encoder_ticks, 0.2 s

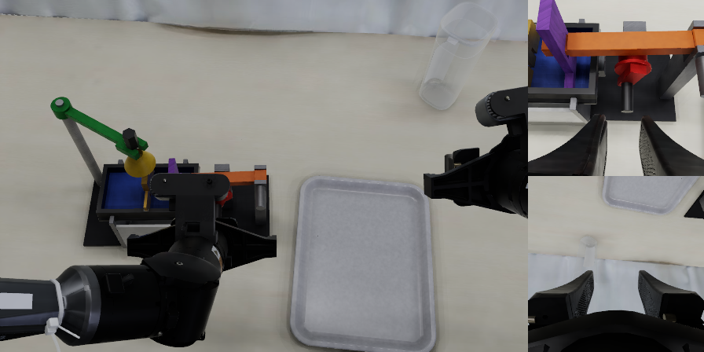R joints -5 62 -48 0 38 -1, 302 -245 256, 66 13 -74, -19 98 0, 49. L joints -66 98 -54 54 49 -106, 260 45 131, 64 4 -76, 7 -100 0, 23. Camera -15 -45 743, 50 4 -86, 8 -100 0
1988,2756,1501,2052,2477,2037,49,1298,3168,1437,2658,2600,841,23

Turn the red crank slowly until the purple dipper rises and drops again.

1988,2756,1501,2052,2477,2037,49,1298,3170,1437,2663,2596,839,23
